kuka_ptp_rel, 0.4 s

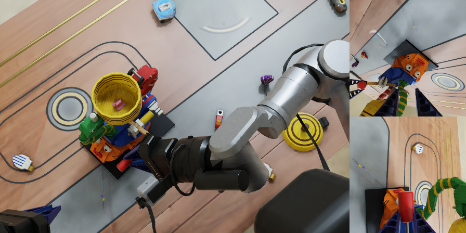R joints -91 -45 65 -125 -46 70 -85, 413 92 177, 55 55 -62, 73 4 68, 16. L joints -64 81 -39 -69 128 90 -58, 427 278 184, 4 -62 -78, 68 59 -44, 22. Camera 142 183 1201, 26 -21 -94, -63 -78 0

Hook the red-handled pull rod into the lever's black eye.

R: PTP_REL {A1 0.88, A2 0.71, A3 1.54, A4 1.28, A5 2.40, A6 -1.94, A7 -1.70}
R: GRIP(0.0)
L: PTP_REL {A1 -1.60, A2 1.06, A3 -3.47, A4 0.01, A5 2.09, A6 -1.16, A7 0.94}
L: GRIP(20.8)
